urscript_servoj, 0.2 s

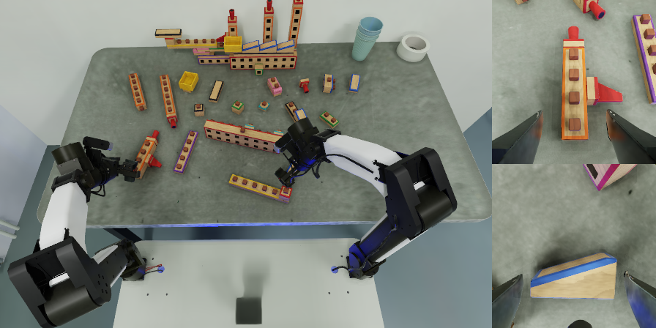R joints 28 92 53 -35 -3 -15, 285 -147 24, 19 17 -97, 68 -74 1, 83. L joints 25 61 33 -23 27 31, 283 348 94, 67 -18 -72, -26 -97 0, 54. Camera -125 -9 823, 48 1 -88, -1 -100 -1
servoj([0.4851, 1.6029, 0.9222, -0.6022, -0.0512, -0.2574]) # right
rq_move(15) # right
servoj([0.4368, 1.0655, 0.5690, -0.4018, 0.4719, 0.5417]) # left
rq_move(100) # left

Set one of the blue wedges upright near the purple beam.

servoj([0.4863, 1.6050, 0.9192, -0.6002, -0.0627, -0.2607]) # right
rq_move(131) # right
rq_move(99) # left
